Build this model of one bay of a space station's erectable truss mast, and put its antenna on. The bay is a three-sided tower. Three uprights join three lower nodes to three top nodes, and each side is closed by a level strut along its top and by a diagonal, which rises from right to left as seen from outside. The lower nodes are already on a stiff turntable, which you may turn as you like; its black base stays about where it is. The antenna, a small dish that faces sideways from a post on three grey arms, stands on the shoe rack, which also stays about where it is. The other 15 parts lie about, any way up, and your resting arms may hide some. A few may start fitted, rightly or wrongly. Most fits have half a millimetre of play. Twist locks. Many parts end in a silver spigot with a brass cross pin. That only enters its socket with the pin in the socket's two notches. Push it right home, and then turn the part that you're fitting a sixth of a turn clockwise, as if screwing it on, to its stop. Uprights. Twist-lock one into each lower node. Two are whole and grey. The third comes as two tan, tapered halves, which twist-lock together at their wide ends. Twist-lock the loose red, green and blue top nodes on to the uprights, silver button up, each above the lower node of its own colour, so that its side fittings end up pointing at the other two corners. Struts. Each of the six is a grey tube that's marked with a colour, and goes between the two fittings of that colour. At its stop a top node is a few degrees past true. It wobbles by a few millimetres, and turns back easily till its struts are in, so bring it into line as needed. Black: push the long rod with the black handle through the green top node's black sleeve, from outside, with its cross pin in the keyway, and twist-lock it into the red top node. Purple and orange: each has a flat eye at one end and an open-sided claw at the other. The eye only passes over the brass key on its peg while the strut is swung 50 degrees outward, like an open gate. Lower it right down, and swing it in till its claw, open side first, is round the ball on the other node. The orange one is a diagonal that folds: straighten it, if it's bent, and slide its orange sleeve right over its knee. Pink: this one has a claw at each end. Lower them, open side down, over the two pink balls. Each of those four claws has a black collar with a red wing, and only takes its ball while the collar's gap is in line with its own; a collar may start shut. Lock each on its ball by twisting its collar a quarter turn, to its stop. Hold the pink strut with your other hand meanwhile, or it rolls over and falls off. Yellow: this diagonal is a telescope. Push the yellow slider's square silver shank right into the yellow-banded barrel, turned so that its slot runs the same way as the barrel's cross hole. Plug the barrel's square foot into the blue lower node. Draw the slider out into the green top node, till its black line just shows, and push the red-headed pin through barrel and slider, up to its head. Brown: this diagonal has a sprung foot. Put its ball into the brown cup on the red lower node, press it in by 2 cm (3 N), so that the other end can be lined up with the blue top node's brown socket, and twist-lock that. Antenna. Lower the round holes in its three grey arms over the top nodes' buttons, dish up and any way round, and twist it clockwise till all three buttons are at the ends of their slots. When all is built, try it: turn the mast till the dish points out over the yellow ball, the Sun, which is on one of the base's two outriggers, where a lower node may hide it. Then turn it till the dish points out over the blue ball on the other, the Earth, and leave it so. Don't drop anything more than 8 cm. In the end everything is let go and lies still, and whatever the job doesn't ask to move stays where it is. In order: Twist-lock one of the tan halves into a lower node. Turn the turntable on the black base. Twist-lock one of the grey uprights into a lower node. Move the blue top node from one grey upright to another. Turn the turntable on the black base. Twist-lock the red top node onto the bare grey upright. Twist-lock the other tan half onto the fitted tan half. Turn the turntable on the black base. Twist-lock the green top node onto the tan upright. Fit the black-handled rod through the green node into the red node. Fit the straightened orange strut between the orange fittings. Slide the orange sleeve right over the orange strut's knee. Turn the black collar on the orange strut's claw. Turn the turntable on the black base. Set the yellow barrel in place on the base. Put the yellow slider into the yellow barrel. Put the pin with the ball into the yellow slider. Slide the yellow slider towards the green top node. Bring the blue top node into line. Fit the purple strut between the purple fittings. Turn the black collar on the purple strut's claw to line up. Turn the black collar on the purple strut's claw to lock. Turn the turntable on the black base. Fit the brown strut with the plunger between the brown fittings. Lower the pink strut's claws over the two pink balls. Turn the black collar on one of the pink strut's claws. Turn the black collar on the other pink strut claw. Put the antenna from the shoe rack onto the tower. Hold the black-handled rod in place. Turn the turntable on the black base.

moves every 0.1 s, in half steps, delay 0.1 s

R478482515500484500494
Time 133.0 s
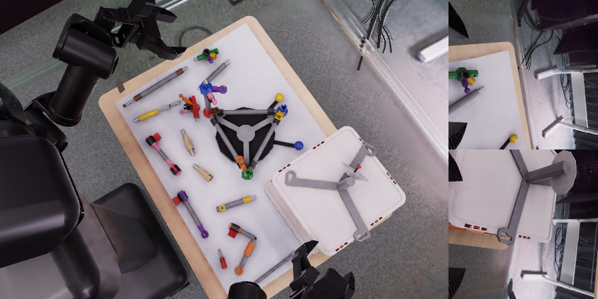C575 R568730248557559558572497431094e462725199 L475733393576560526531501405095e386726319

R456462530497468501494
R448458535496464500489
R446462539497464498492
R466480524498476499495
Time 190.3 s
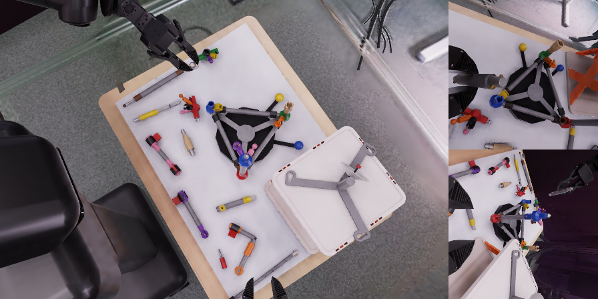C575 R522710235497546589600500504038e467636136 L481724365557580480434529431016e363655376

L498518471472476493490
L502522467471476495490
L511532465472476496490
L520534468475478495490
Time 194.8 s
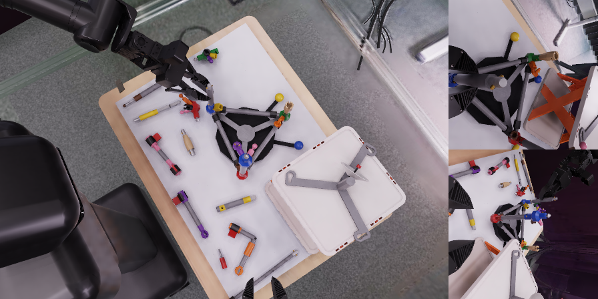C575 R522710235497546589600500504038e467636136 L491740351572565473465500406016e371662378

L500512500
L500510500
L500512500
L500512500
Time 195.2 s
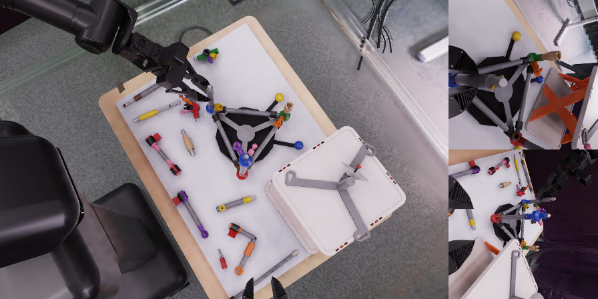C575 R522710235497546589600500504038e467636136 L491742351572565473465500406016e372662378

L500506500
hold
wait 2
L500500500500516500490
L502500501500532500490
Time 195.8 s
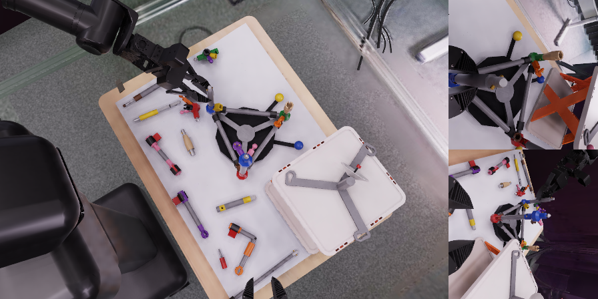C575 R522710235497546589600500504038e467636136 L491743351571564472462500407016e373663378

L502500501500538500490
L501500503500538500490
L501500503500536500490
L501500503500536500490
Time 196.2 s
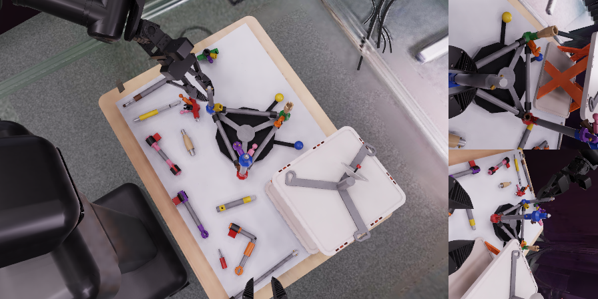C575 R522710235497546589600500504038e467636136 L491743351561564454439501421016e377663379

L501500503500536500490
L501500503500536500490
L503500504500536500490
L503500504500536500490
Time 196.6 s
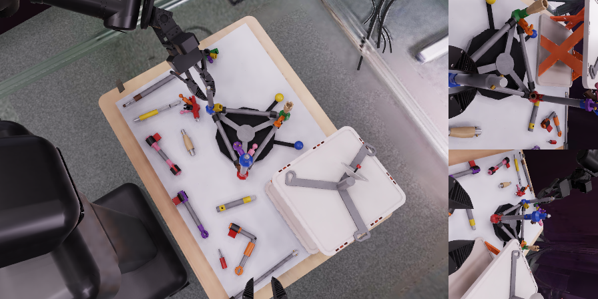C575 R522710235497546589600500504038e467636136 L491743351546564439420501440016e386665380

L503500504500536500490
L503500504500536500490e556528490
L503500504500536500490e561532486
L503500504500536500490
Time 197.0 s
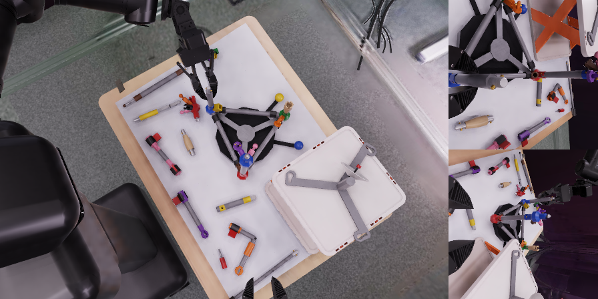C575 R522710235497546589600500504038e467636136 L491743351527565429406501465016e398669378

L503500506500536500490
L503500506500536500490
L503500506500520500490
L502500505
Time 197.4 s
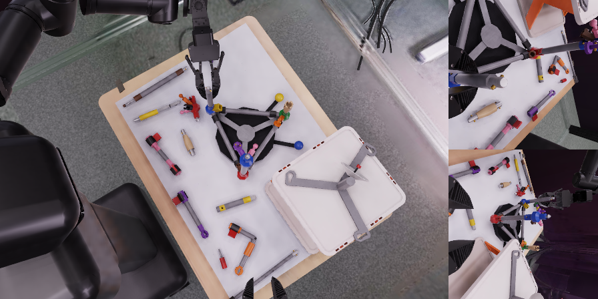C575 R522710235497546589600500504038e467636136 L491743351508565424401501490016e412675374

hold
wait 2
L501500503500498500514
L502498501
L500498500500500500516
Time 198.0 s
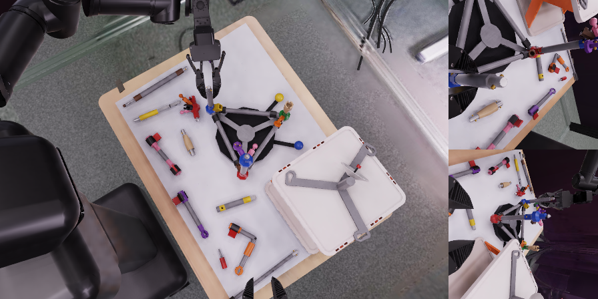C575 R522710235497546589600500504038e467636136 L491743351508564424400501491020e413675373

L501498498500502500509
L499482518
L498466536
L501458548
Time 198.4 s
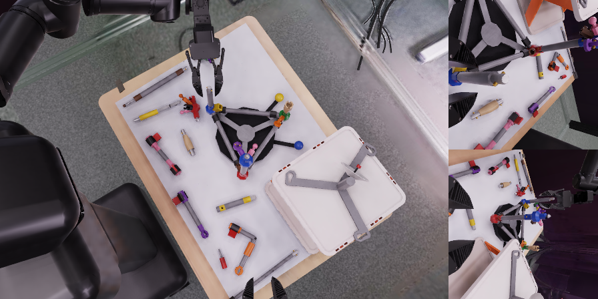C575 R522710235497546589600500504038e467636136 L490742353506564424400500492032e414675373

L500458550
L502474529
L505490507
hold
